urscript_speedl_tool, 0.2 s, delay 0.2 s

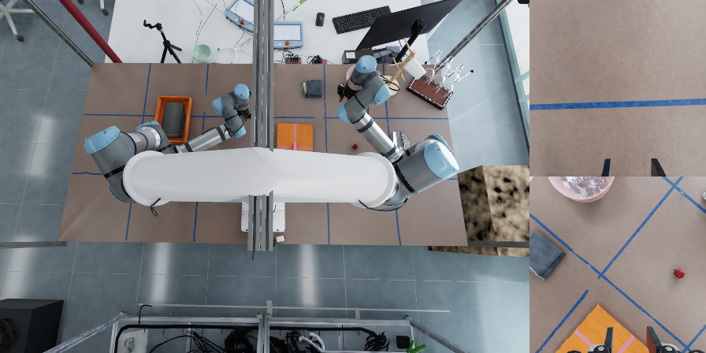R 398 1235 684, -1 100 0, 63 0 -78, 39. L -155 1484 717, -8 100 0, 99 8 -6, 45. Camera 1576, -1 97 23, 100 1 0

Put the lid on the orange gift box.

speedl(in_tool([0.000, 0.000, 0.000, 0.00, 0.00, 0.00]), a=5) # right
rq_move(139) # right
speedl(in_tool([-0.139, 0.287, -0.037, -0.07, 0.03, 0.00]), a=5) # left
rq_move(126) # left
